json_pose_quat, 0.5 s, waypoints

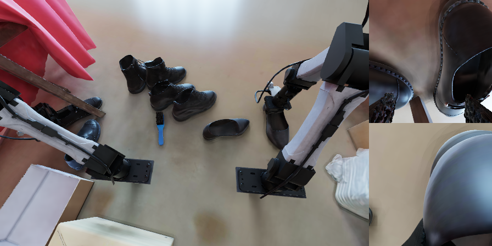R 337 -343 54, 1 7 -100, 11 -99 -7, 5. L 204 637 109, 29 -2 -96, 73 66 21, 63. Camera -78 -1 719, 44 8 -89, 9 -100 -4
{"right": {"position": [0.337, -0.343, 0.054], "rotation": [0.036, -0.998, -0.052, -0.006], "gripper": 0.005}, "left": {"position": [0.204, 0.637, 0.109], "rotation": [0.140, 0.412, 0.899, 0.051], "gripper": 0.063}}

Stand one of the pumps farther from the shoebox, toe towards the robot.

{"right": {"position": [0.333, -0.339, 0.038], "rotation": [0.054, -0.998, -0.039, 0.001], "gripper": 0.000}, "left": {"position": [0.203, 0.637, 0.108], "rotation": [0.141, 0.411, 0.899, 0.052], "gripper": 0.062}}
